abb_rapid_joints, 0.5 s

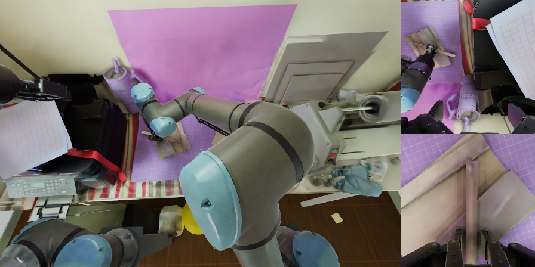R joints 125 -54 89 -125 -90 -36, 474 186 35, -1 0 -100, -95 32 1, 28. L joints 73 -127 112 -104 -82 -14, 371 372 445, 50 0 -86, -1 100 0, 87. Camera 66 -7 779, 49 0 -87, -2 -100 0
T_ROB_R: MoveAbsJ [124.8,-54.1,88.8,-125.0,-90.3,-36.1], vmax, fine, tool0;
T_ROB_R: g_MoveTo 28.0;
T_ROB_L: MoveAbsJ [73.5,-127.4,111.5,-103.8,-82.1,-14.2], vmax, fine, tool0;
T_ROB_L: g_MoveTo 87.1;

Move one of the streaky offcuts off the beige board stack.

T_ROB_R: MoveAbsJ [124.9,-54.3,88.7,-125.1,-90.5,-36.0], vmax, fine, tool0;
T_ROB_R: g_MoveTo 0.2;
